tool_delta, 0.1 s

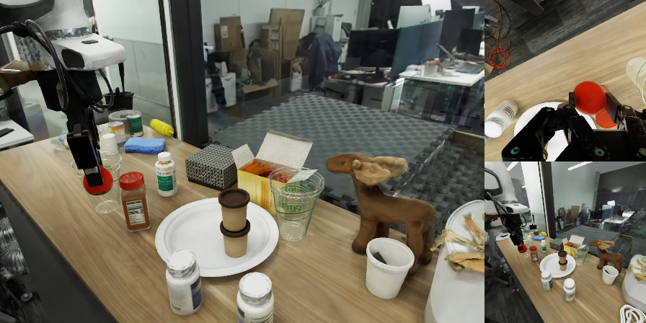R -239 247 466, 3 100 1, -34 0 94, 39. Camera 392, -1 44 90, 100 1 0

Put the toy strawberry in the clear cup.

R509581467500504505461
